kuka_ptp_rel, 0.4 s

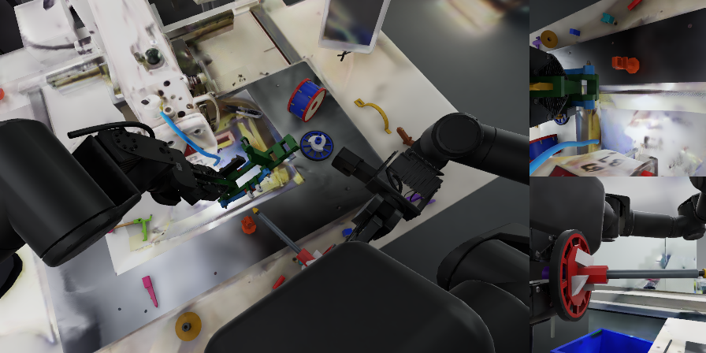R joints 35 -73 -19 -130 -128 71 32, 122 -94 264, -31 95 4, 1 4 -100, 20. L joints -94 40 -74 -122 -106 -71 27, 366 -5 223, -1 -50 -87, 100 -1 0, 16. Camera 137 14 757, 35 -19 -92, -47 -88 0

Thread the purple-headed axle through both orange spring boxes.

R: PTP_REL {A1 5.05, A2 28.75, A3 8.23, A4 4.54, A5 37.89, A6 -0.53, A7 25.20}
R: GRIP(0.0)
L: PTP_REL {A1 -1.62, A2 0.30, A3 -2.00, A4 0.21, A5 1.29, A6 1.57, A7 -0.63}
L: GRIP(0.0)
